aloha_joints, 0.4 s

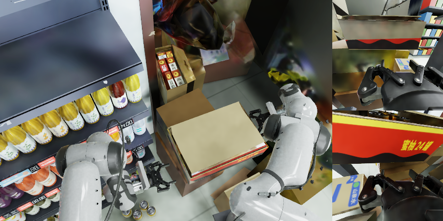R joints -43 88 -11 -55 50 89 17, 460 -561 -656, 10 85 -51, 100 -7 7, 88. L joints -13 78 -4 -111 -109 99 6, 336 -93 -654, 6 -99 -13, -100 -7 4, 89. Camera -12 47 660, 47 -14 -87, -29 -96 0
[-0.227, 1.356, -0.075, -1.929, -1.909, 1.724, 0.103, 1.00, -0.750, 1.531, -0.186, -0.959, 0.875, 1.558, 0.301, 1.00]

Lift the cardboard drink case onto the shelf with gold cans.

[-0.229, 1.355, -0.075, -1.930, -1.909, 1.725, 0.104, 1.00, -0.748, 1.529, -0.189, -0.968, 0.869, 1.555, 0.296, 1.00]
